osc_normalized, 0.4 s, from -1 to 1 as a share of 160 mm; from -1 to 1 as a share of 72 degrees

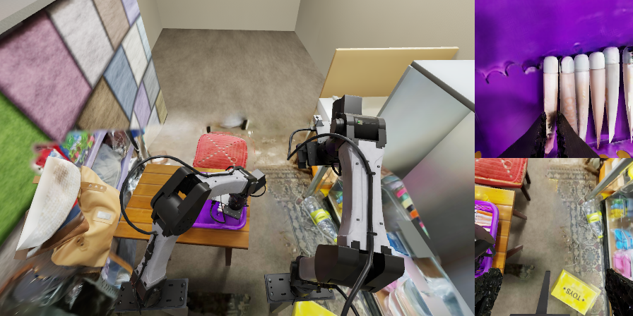R 276 -275 308, 43 0 -90, -1 -100 -1, 94. L 269 -21 7, 8 21 -97, 93 -36 0, 11. Camera -125 -19 810, 64 -4 -76, -5 -100 1

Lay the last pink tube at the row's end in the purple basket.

[0.000, 0.000, 0.000, 0.000, 0.000, 0.000, -1.00, -0.008, 0.012, 0.207, 0.002, 0.001, 0.001, 0.73]
